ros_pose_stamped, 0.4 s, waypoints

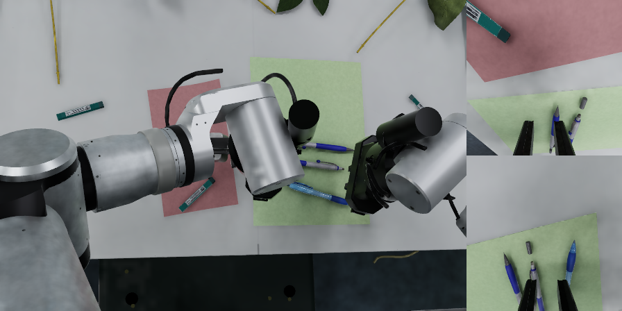R 223 -154 59, 0 0 -100, -97 23 0, 21. L 244 -13 47, -3 -27 -96, 99 -12 0, 21. Camera 142 201 860, 14 -19 -97, -1 -98 19
right_pose: {position: {x: 0.2234, y: -0.1542, z: 0.0589}, orientation: {x: -0.621, y: 0.784, z: -0.001, w: 0.000}}
right_gripper: {position: 0.0212}
left_pose: {position: {x: 0.2437, y: -0.0130, z: 0.0468}, orientation: {x: 0.740, y: 0.658, z: -0.102, w: 0.093}}
left_gripper: {position: 0.0209}

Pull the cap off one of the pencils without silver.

right_pose: {position: {x: 0.1955, y: -0.1489, z: 0.0574}, orientation: {x: -0.598, y: 0.802, z: 0.000, w: -0.002}}
right_gripper: {position: 0.0221}
left_pose: {position: {x: 0.2257, y: -0.0151, z: 0.0469}, orientation: {x: 0.739, y: 0.658, z: -0.105, w: 0.094}}
left_gripper: {position: 0.0221}
